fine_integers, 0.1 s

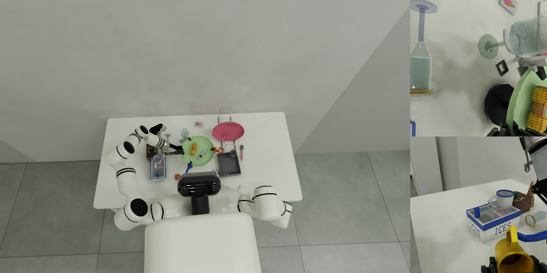R 246 58 88, 46 76 -46, 86 -52 1, 49. L 405 88 114, 0 -55 -84, 1 -84 55, 6. Camera -187 -10 1438, 46 -3 -89, -9 -100 -1
24604,5817,8822,-20177,-11485,-12406,4947,40487,8760,11389,25606,93,21,568

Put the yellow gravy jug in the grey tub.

23477,5590,9108,-20189,-11925,-11910,776,40471,8756,11389,25606,96,20,0
